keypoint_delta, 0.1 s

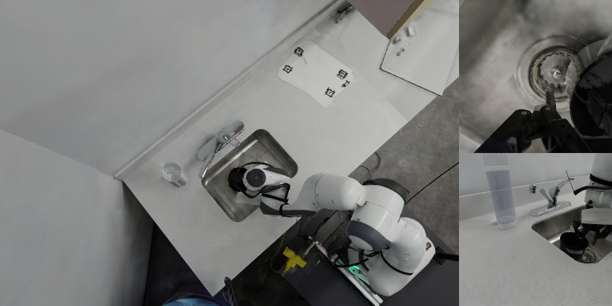R 96 1512 188, 2 100 8, -99 1 13, 40. Camera 1437, 0 98 21, 100 0 0

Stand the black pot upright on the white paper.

R502500498495500501504500500
